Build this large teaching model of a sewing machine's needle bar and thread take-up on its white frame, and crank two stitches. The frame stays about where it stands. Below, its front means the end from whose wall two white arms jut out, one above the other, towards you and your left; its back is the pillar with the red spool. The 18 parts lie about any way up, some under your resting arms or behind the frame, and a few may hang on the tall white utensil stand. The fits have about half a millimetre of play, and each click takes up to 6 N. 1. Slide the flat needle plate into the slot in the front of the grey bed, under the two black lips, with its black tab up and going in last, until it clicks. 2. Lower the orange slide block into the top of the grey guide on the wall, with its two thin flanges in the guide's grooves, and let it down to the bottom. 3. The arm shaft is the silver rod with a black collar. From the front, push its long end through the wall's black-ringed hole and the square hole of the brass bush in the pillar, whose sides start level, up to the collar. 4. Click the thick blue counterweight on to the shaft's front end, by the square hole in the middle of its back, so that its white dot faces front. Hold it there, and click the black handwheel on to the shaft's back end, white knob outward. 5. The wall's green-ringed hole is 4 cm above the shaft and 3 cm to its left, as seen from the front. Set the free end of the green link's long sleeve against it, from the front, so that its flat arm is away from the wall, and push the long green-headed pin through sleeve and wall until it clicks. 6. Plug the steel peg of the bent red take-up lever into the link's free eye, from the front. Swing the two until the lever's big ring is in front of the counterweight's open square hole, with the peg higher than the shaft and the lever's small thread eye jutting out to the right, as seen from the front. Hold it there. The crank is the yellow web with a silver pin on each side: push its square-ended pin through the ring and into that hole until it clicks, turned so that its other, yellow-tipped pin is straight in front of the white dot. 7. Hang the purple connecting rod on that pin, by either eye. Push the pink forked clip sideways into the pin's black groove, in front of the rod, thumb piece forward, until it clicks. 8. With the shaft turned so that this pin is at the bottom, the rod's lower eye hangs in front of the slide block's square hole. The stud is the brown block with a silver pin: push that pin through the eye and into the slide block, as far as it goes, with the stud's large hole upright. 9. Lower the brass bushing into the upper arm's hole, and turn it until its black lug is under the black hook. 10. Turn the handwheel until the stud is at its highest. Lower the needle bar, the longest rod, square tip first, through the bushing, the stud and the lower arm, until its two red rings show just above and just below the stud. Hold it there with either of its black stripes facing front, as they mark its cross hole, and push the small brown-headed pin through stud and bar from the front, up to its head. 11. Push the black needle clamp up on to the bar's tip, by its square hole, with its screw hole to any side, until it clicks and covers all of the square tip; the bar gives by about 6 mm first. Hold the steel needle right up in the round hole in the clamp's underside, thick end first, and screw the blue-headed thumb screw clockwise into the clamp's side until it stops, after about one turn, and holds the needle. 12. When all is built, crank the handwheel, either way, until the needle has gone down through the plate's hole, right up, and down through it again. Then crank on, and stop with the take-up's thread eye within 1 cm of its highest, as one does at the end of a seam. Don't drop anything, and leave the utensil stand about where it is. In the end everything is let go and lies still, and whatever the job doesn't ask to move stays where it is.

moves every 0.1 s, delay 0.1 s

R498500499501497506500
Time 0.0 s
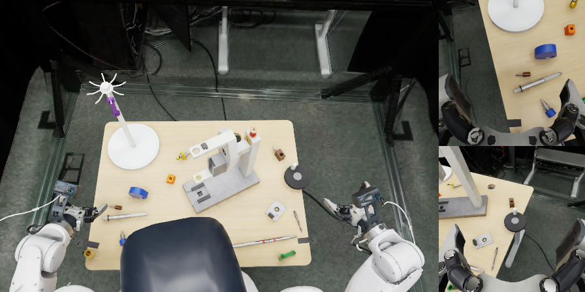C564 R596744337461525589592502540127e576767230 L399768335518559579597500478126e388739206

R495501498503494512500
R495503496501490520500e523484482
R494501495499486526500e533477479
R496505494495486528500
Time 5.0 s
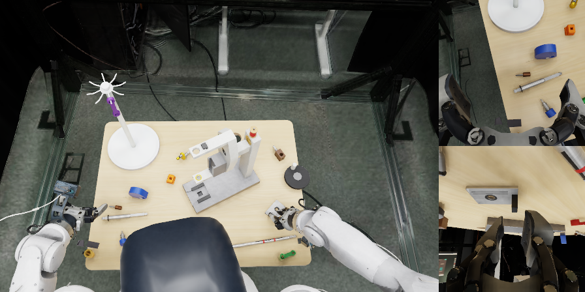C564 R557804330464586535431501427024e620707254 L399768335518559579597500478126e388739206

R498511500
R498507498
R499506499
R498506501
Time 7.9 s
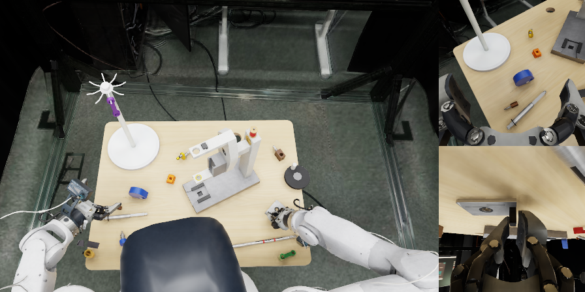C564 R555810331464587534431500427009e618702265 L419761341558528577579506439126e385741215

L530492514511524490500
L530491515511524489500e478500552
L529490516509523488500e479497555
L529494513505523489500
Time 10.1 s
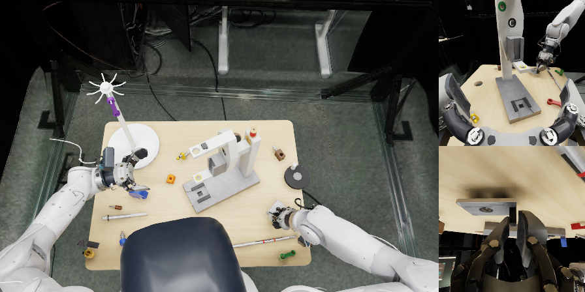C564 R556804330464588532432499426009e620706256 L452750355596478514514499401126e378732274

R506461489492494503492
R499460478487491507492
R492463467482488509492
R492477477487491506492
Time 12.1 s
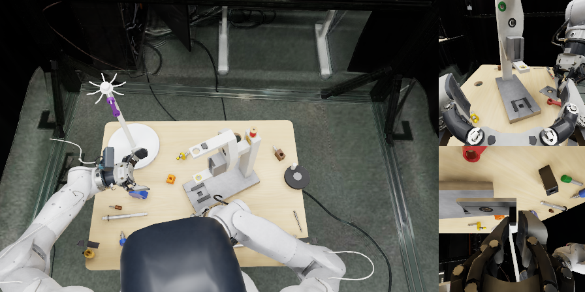C564 R484788322462589523424484437009e577759278 L452750355596478514514499401126e378732274

R449512526512512496492e450497528
R460518525510511496492e458497518
R470521527510509496492
R487525522506507498492
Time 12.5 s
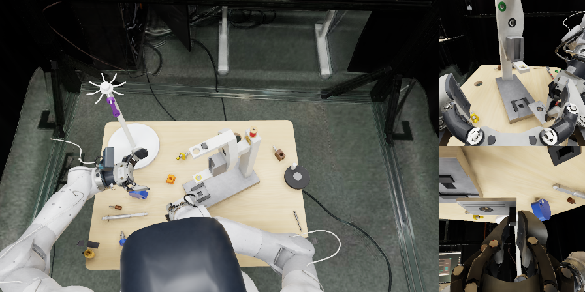C564 R466792334471586543414497450009e559760287 L452750355596478514514499401126e378732274

R498526516504505499492
R507525510501503499492e498513480
R509521505e500513479
R507512501
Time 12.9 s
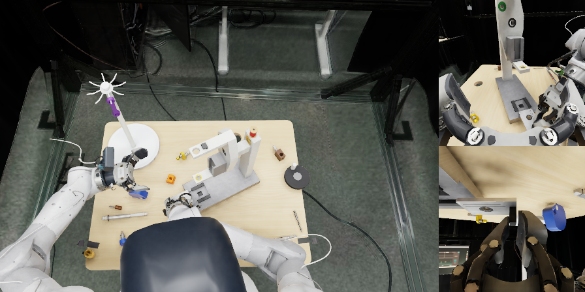C564 R466802340475583549411500455009e554763283 L452750355596478514514499401126e378732274

R504505501
hold
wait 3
R501503500
R501505499
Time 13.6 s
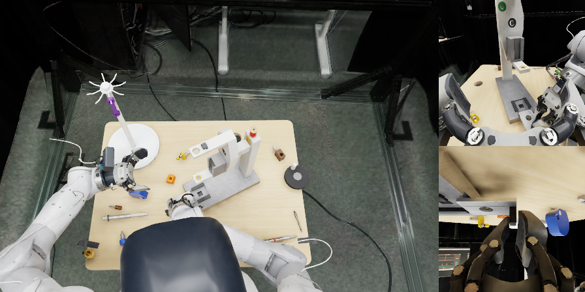C564 R467803340475584549411500455009e555764280 L452750355596478514514499401126e378732274

R504506501500500499492
R506506502
R506504503e500505492
R507503503e499505491
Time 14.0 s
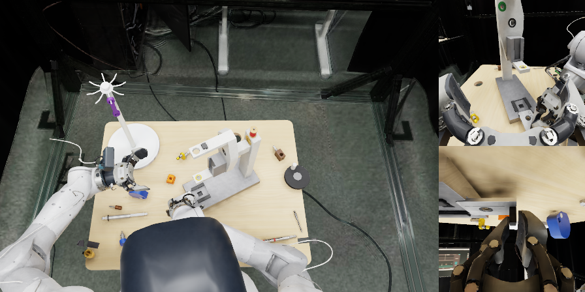C564 R468805341475584549411501454009e555765279 L452750355596478514514499401126e378732274

R508503503
R506502502
R507502503
R509502505
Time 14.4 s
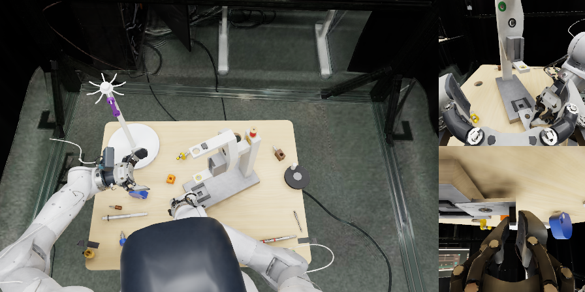C564 R469805341475584549411500454009e555766278 L452750355596478514514499401126e378732274

R509502505
R509502505
R508502506
R508502506e499502497
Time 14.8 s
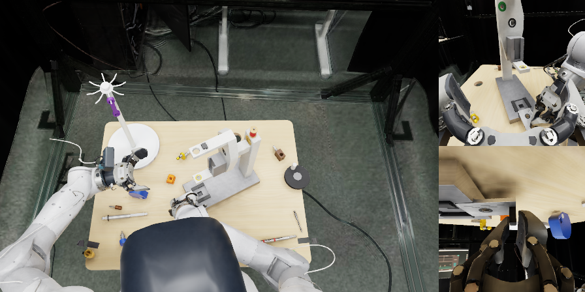C564 R469805341474584548412500453009e556766277 L452750355596478514514499401126e378732274

R508502506e499502497
R508502506
R508502506501502498492
R508502506501502498492
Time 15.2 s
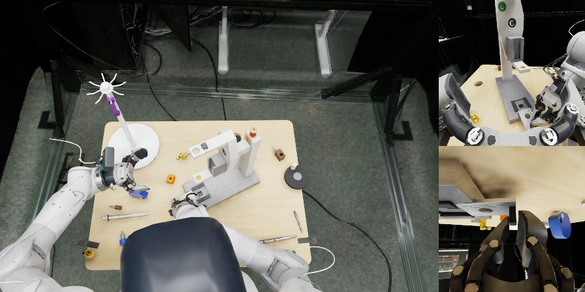C564 R469805341474584548412499453009e556766276 L452750355596478514514499401126e378732274

R508502506
R508503506
R508503506
R507502506
R507502506
R508503506
R507502506
R507502505
R506502505
R505502504
R504502503
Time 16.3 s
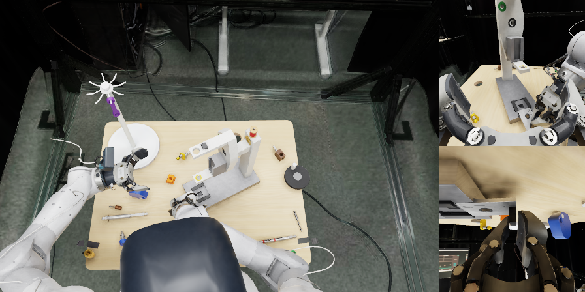C564 R469805341475584548412500453009e555766276 L452750355596478514514499401126e378732274

R504502503
R503502502
R502502501
R503503502501501499492
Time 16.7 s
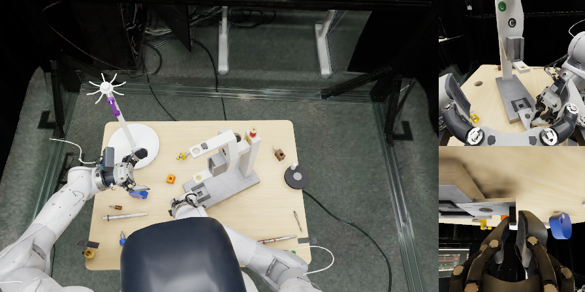C564 R469805341475584549411501454009e555766276 L452750355596478514514499401126e378732274

R503503502502501500492
R502503503e499504491
R502503503e497504492
R502503503
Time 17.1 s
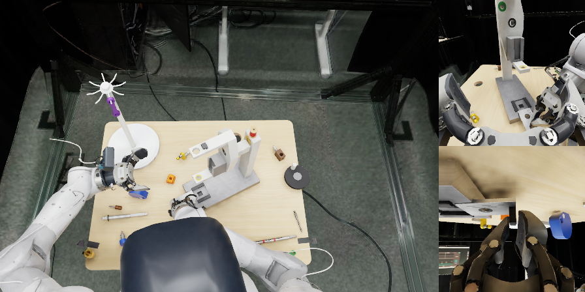C564 R469805341475583550411501454009e555767275 L452750355596478514514499401126e378732274

R503502503498501498492
R503501503497501498492
R503500503497501498492
R504500502
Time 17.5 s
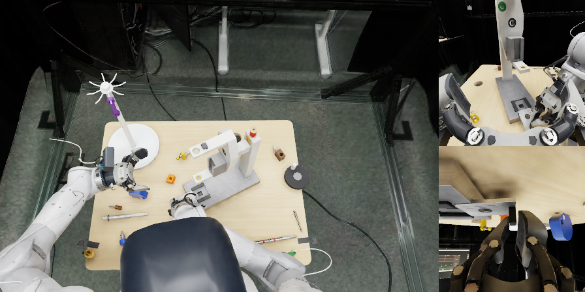C564 R469805341476585548411501454009e553767275 L452750355596478514514499401126e378732274

R503499501
R503500501
R504500501501500500492
R504501501
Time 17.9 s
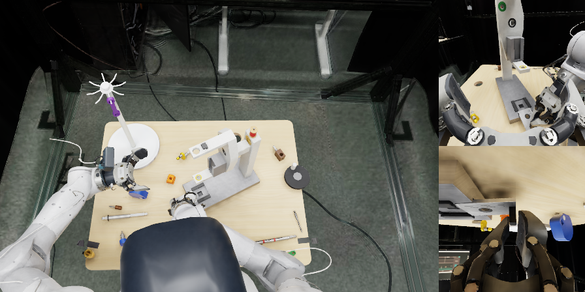C564 R469805341476585548411501454009e553767275 L452750355596478514514499401126e378732274

R504501502502501500492
R505501503
R505502503
R506502504
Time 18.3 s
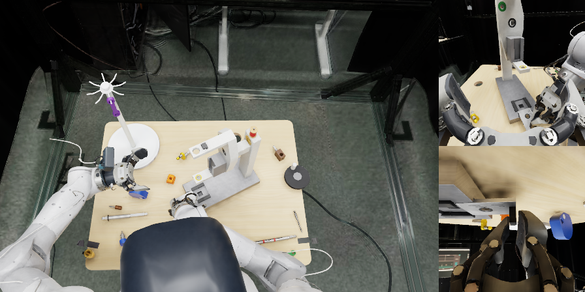C564 R469805341475584549411501454009e554767275 L452750355596478514514499401126e378732274

R506502505
R506502505
R506502504
R506502504
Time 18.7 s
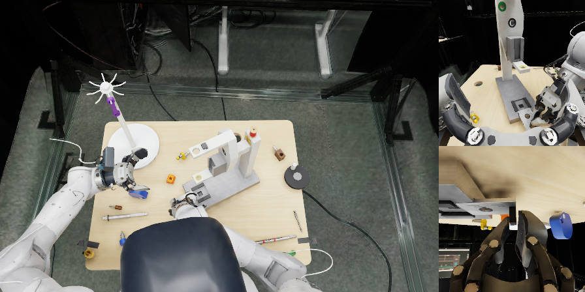C564 R469805341475584549411500454009e554767275 L452750355596478514514499401126e378732274

R506502504
R506502504
R506502504
R506502504
R506502504
R506502504
R506502504
R506502504
R506502504
R506502504
R503502503
R501502502
R499502500
R497502499
R495502498
R496502497
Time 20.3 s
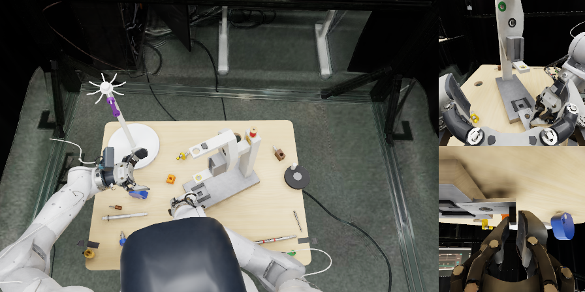C564 R468805341477584550410501455009e553767275 L452750355596478514514499401126e378732274

R498501498
hold
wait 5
R501501499501499502492
R501500499502498503492
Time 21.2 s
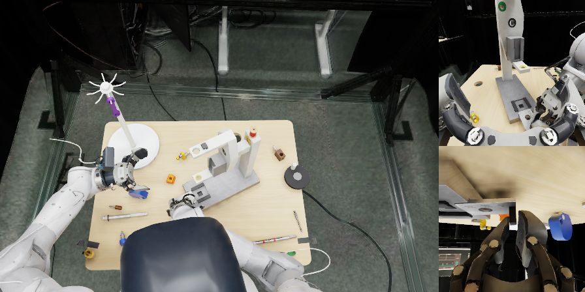C564 R468805341475583550411501455009e553767274 L452750355596478514514499401126e378732274

R503500499503498505492
R505500500503498507492
R507501501502498504492
R509502503
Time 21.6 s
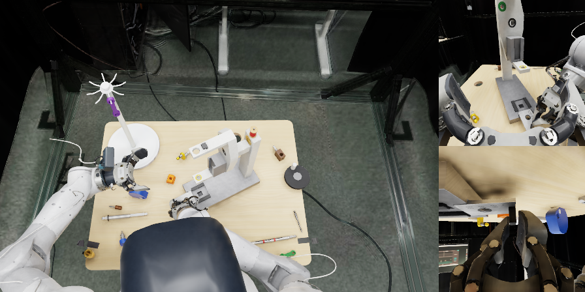C564 R468804341467579552413496451009e557768271 L452750355596478514514499401126e378732274

R508503503
R508503504
R509503504
R509503504
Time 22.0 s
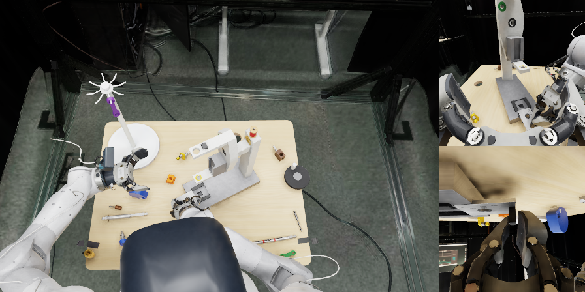C564 R469804341467579552413496450009e559768271 L452750355596478514514499401126e378732274

R508503504
R508503504
R508503505
R508503505
R508503505
R508503505
R508503505
R508503505
R507503505
R507503505
R508503505
R508503505
R508503505
R507503504
R507503504
R506503503
R505503503
R505503502
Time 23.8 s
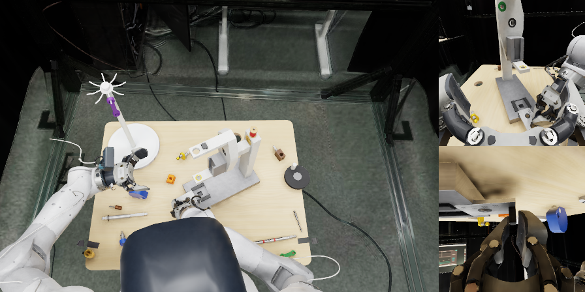C564 R469804341466579551413496450009e559768270 L452750355596478514514499401126e378732274

R504503501
R503503501
R503503501
R503503501501502500492
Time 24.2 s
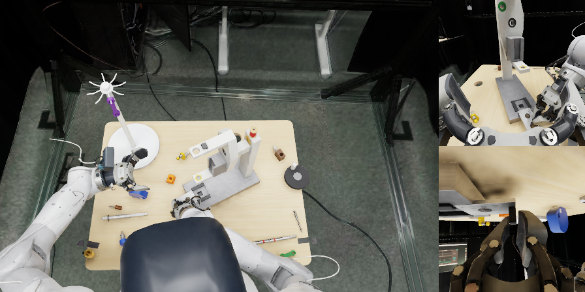C564 R469804341467579552413496451009e559769270 L452750355596478514514499401126e378732274

R502504501502502501492
R502504502
R502504502
R502504502499500498492
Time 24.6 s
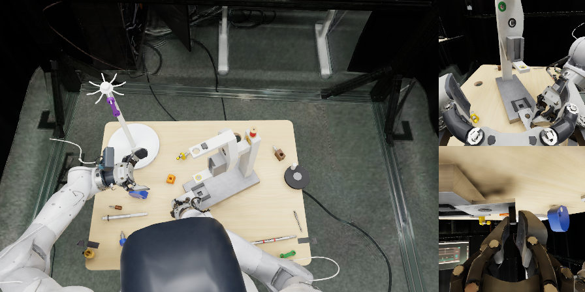C564 R469804341467577554412496452009e559769270 L452750355596478514514499401126e378732274

R502503503497500498492
R502502502497500498492
R503502502498500498492
R503501501
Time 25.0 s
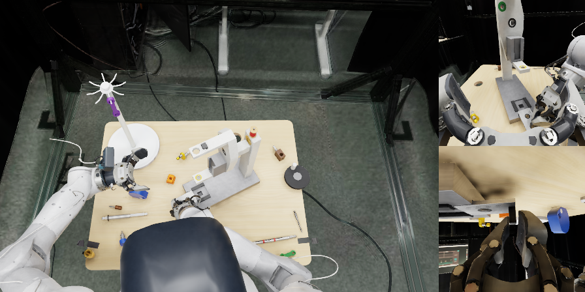C564 R469805341468580551413496452009e558768271 L452750355596478514514499401126e378732274

R503500500499501499492
R503501500
R503501500501500500492
R503501500
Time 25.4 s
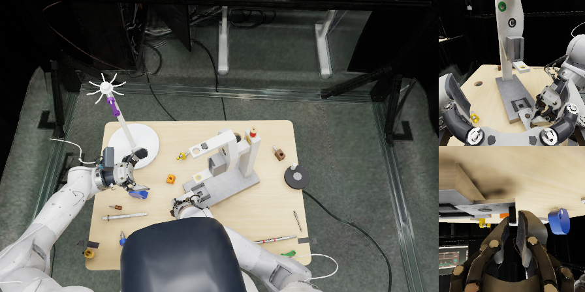C564 R469805341469580551412496452009e558768271 L452750355596478514514499401126e378732274

R504502500502500500492
R504502501
R505502502
R505502503
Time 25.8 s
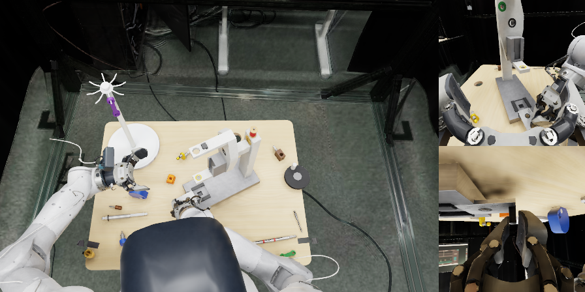C564 R469804341468579552413496451009e559768271 L452750355596478514514499401126e377732274

R506503504
R506503504
R506502503
R505502503
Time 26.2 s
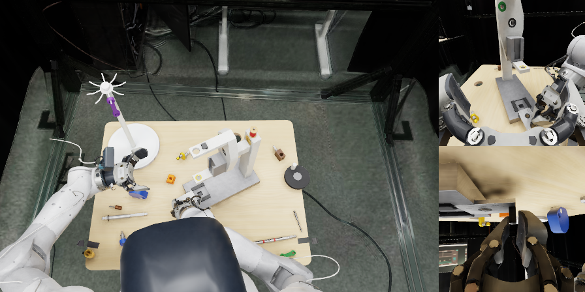C564 R470804341467579552413496451009e559768271 L452750355596478514514499401126e377732274

R505502503
R505503503
R506503503
R506502503
R505502503
R505503503
R505503503
R505502503
R505502503
R505503503
R503503502
R500502501
R498502499
R497502498
R495502497
R495502496
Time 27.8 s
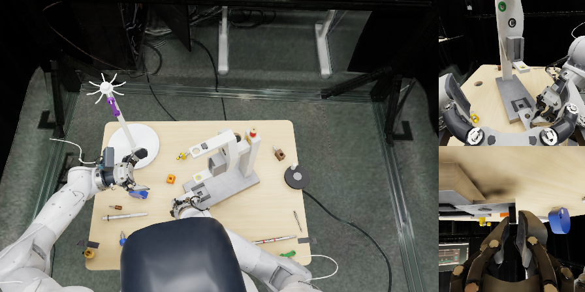C564 R469805341469579553412497453009e558769271 L452750355596478514514499401126e377732274

R496502496
R496502496
R496502496
R496502496
R496502496
R496502496
R496502496
R496502496
R496502496
R496502496
R496502496
R496502496
R496502496
R497500497498498502492
R498499498498498503492
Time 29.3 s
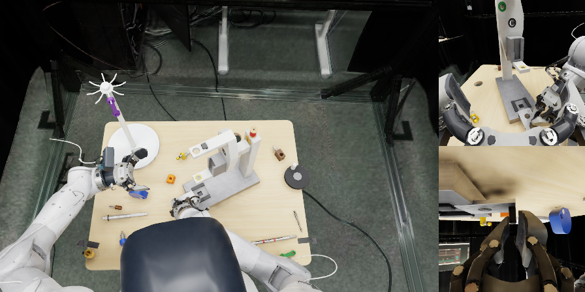C564 R469805341469579553412497453009e557769271 L452750355596478514514499401126e377732274

R501499499498498502492
R506500503
R506500503
R506500504
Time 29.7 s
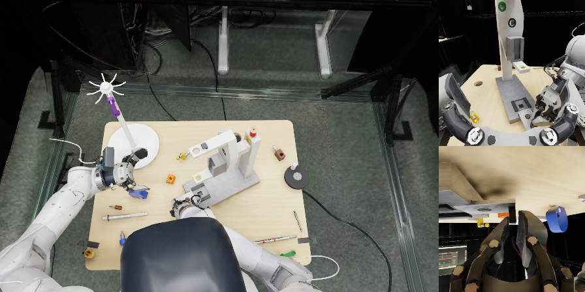C564 R469804341466579550413494451009e559768271 L452750355596478514514499401126e377732274

R507500504
R506500504
R504500503
R502500501
